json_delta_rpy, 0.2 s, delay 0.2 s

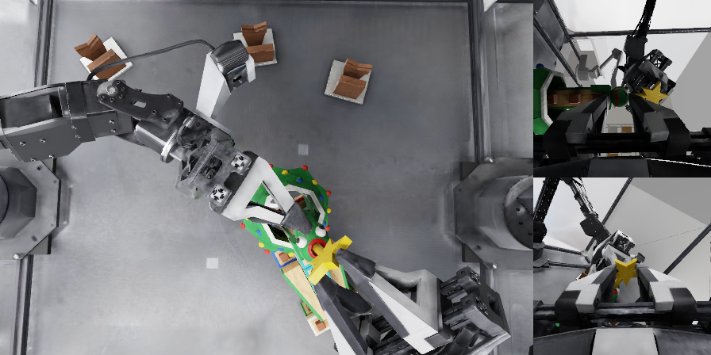R -56 -70 403, 63 77 13, 56 -56 61, 25. L -15 -45 344, -51 -86 -4, -4 -2 100, 25. Camera -7 -11 712, 9 -1 -100, 2 -100 1

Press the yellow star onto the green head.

{"right": {"position": {"x": 0.5, "y": -0.1, "z": -1.0}, "grip": 0.82}, "left": {"grip": 0.00}}
